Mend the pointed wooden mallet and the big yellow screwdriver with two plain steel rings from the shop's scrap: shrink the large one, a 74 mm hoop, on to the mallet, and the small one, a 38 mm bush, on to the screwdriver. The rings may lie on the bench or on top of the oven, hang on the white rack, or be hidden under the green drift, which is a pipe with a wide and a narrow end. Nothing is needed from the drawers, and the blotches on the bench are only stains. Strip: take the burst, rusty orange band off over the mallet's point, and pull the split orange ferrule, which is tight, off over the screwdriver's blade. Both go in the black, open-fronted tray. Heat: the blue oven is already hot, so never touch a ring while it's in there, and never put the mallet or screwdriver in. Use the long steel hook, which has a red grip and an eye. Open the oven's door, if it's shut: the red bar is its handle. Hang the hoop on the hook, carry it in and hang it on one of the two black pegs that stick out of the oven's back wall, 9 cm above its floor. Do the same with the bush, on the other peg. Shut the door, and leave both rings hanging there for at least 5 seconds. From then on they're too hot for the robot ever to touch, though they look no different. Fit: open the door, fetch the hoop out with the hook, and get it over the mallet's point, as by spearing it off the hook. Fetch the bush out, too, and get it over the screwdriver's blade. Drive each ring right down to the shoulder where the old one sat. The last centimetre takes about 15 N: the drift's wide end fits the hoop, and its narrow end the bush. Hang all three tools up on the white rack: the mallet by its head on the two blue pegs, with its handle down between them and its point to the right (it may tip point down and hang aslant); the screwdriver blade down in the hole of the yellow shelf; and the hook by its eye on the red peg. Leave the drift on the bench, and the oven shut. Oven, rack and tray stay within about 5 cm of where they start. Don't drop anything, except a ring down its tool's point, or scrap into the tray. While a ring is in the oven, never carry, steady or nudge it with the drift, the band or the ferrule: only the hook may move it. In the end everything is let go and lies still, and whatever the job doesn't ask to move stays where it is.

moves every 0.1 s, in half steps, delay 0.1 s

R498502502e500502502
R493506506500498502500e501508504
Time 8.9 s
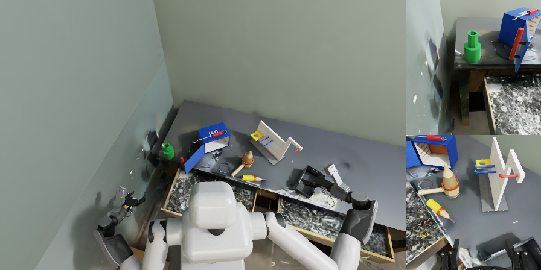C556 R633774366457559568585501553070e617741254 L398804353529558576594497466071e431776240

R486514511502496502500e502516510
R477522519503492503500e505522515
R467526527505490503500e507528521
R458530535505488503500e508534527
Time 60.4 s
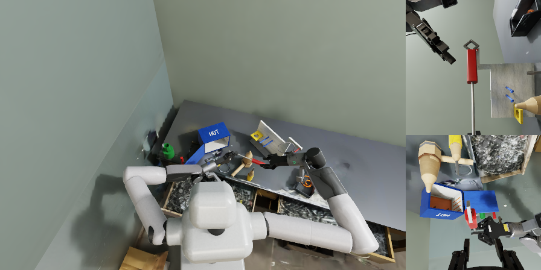C556 R569752377432566530450488414040e628709279 L541762398588498548501600502005e411734350

R497514507509498506500e503520493
R493508508511496506500
R493508506509496506500
R495512505507498505500
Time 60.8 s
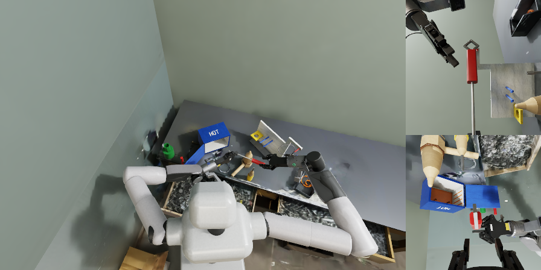C556 R569754378428561534452493412040e628711277 L541762398588498548501600502005e411734350

R499508504505498503500
R498508502505498503500
R499508504507498505500e503516497
R497510507507498505500e503518497
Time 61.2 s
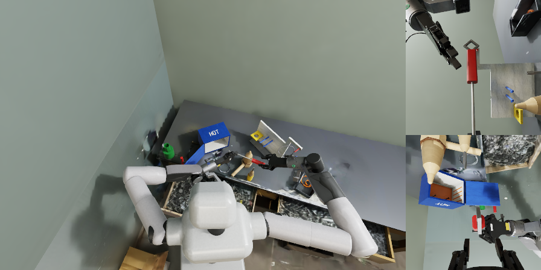C556 R568756379426557536454496411040e628712277 L541762398588498548501600502005e411734350

R493506508509498504500
R495508507509498504500
R495510503507498505500
R497510505505498505500
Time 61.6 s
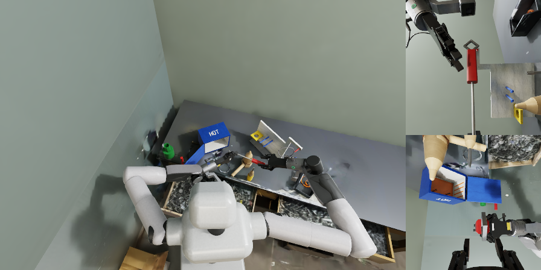C556 R568757381424553538455500411040e628714277 L541762398588498548501600502005e411734350

R499510504507498505500
R499508504505498503500
R498506502
R498502502e502512502
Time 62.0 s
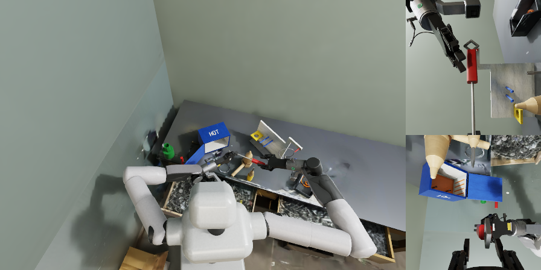C556 R568758381423550539456503410040e628714277 L541762398588498548501600502005e411734350

R496502501
R496500501
R496502499
hold
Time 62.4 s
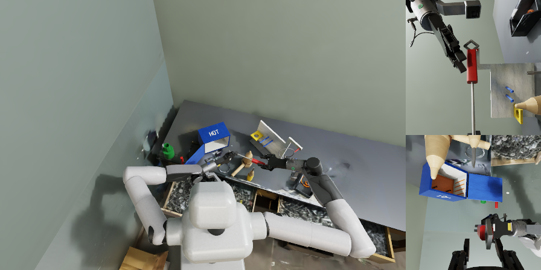C556 R568759382422550539456502410040e628715277 L541762398588498548501600502005e411734350

hold
hold
hold
hold
hold
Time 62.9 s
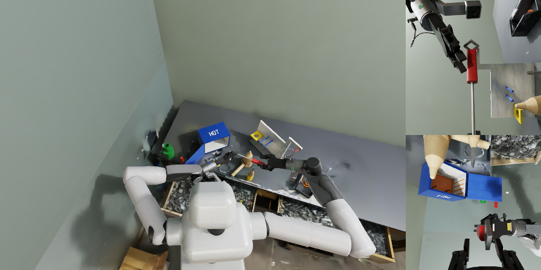C556 R567759381422549539457502410040e629716277 L541762398588498548501600502005e411734350

R493504504
R487508507
R485510505
R487510505
R489510504
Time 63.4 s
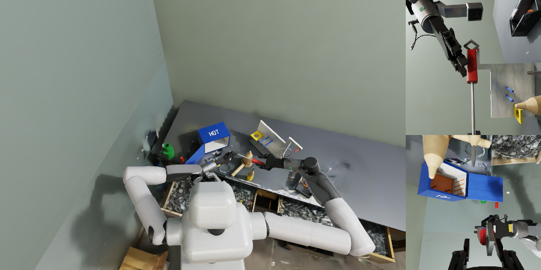C556 R565760383422549539456503410040e629716278 L541762398588498548501600502005e411734350

R491508504
R490508502
R490508502
R492508502
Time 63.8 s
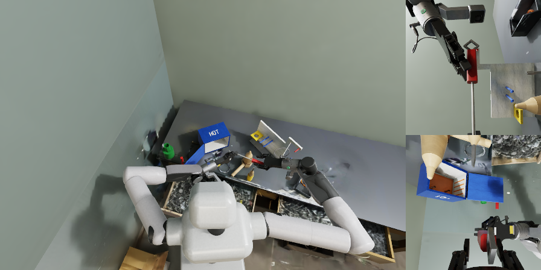C556 R563761384422549539456503410040e629717280 L541762398588498548501600502005e411734350

R493506504500502500500
R493506504
R492506502
R492506502
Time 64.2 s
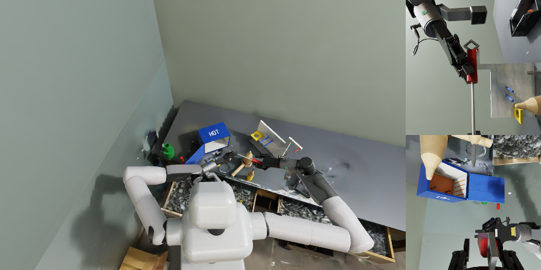C556 R562762385423549540456503410040e630717281 L541762398588498548501600502005e411734350

R492506502
R492506502
R492508502
R492508502e504512507
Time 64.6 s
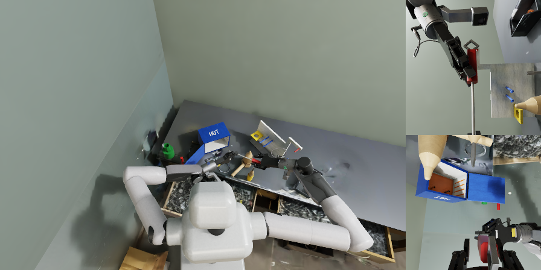C556 R560763385423549540456503410040e630718282 L541762398588498548501600502005e411734350

R494506501e503512505
R497498503500500500460
R500498502500500500460
R500500500500500500473
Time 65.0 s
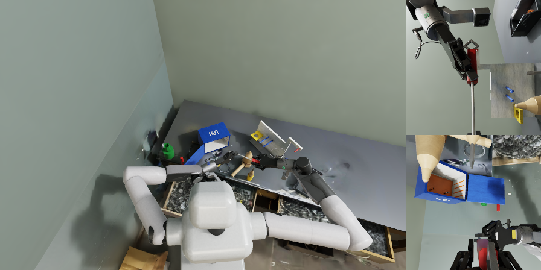C556 R559764385423550539456502410022e630719282 L541762398588498548501600502005e411734350

R500498500500500500482
R500498500500500500482
R500500500500500500482
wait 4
L500500500500500500523
L500500500500500500523
L500500500500500500518
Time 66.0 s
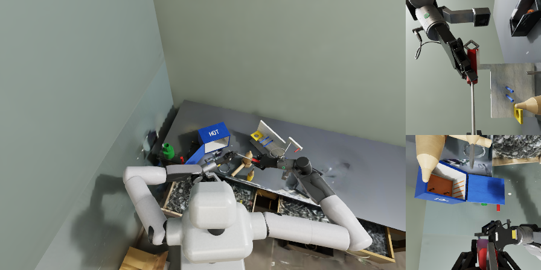C556 R559764385423550539456502410018e630719282 L541762398588498548501600502016e411734350

hold
hold
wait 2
L492502493
L487502488
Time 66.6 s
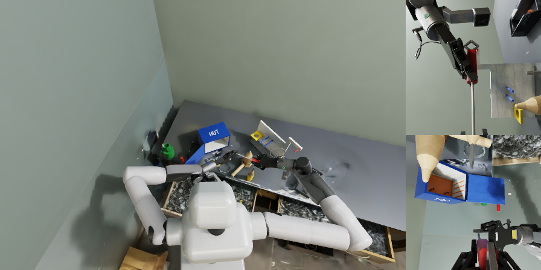C556 R559764385423550539456502410018e630719282 L541762398588498548501600502027e410733349

L487504486
L489504488
L489504488
L490502492
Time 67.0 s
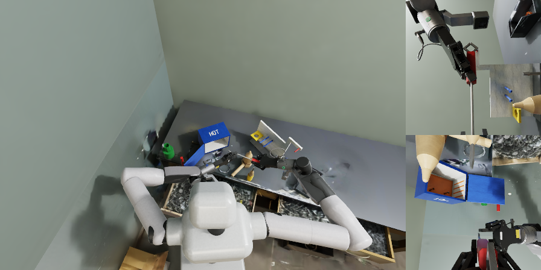C556 R559764385423550539456502410018e630719282 L539763395588498548501600502027e408733348

L492502491
L492502491
L492502493
L492502493
